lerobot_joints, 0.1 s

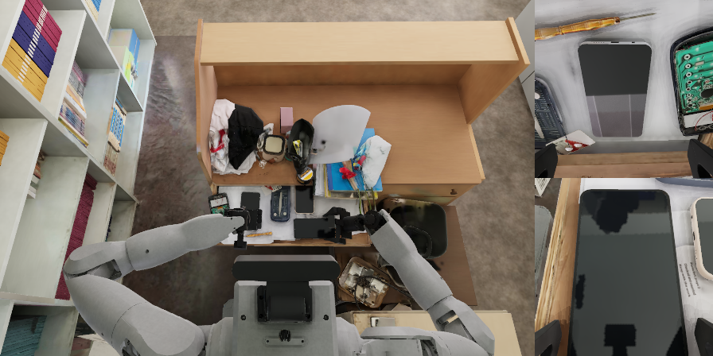R joints 3 -50 25 102 -2 -4 58, 416 -194 16, 7 72 -70, 100 0 10, 89. L joints 45 53 -78 -124 -58 -20 77, 425 119 118, 32 -2 -95, 5 100 0, 85. Camera 57 27 1351, 39 1 -92, 0 -100 -1
{"right_j1.pos": 3.1, "right_j2.pos": -49.9, "right_j3.pos": 25.2, "right_j4.pos": 101.8, "right_j5.pos": -1.6, "right_j6.pos": -3.8, "right_j7.pos": 58.0, "right_grip.pos": 99, "left_j1.pos": 45.2, "left_j2.pos": 53.2, "left_j3.pos": -77.7, "left_j4.pos": -124.2, "left_j5.pos": -57.8, "left_j6.pos": -19.9, "left_j7.pos": 76.6, "left_grip.pos": 95}

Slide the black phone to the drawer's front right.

{"right_j1.pos": 3.2, "right_j2.pos": -50.7, "right_j3.pos": 24.6, "right_j4.pos": 103.2, "right_j5.pos": -2.2, "right_j6.pos": -5.2, "right_j7.pos": 58.4, "right_grip.pos": 100, "left_j1.pos": 45.2, "left_j2.pos": 53.2, "left_j3.pos": -77.7, "left_j4.pos": -124.2, "left_j5.pos": -57.8, "left_j6.pos": -19.9, "left_j7.pos": 76.6, "left_grip.pos": 94}
